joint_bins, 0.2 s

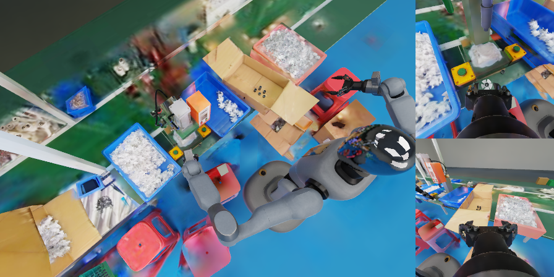R joints -128 52 109 122 50 -34 -51, 300 -457 257, 76 30 -57, 37 -93 -1, 103. L joints -40 -21 98 -82 -81 33 17, 551 421 30, 39 -20 -90, -45 -89 0, 55. Camera 261 526 1373, 22 -19 -96, -65 -76 0

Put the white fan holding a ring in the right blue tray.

128 128 128 128 128 128 128 255 134 124 128 131 125 123 126 138
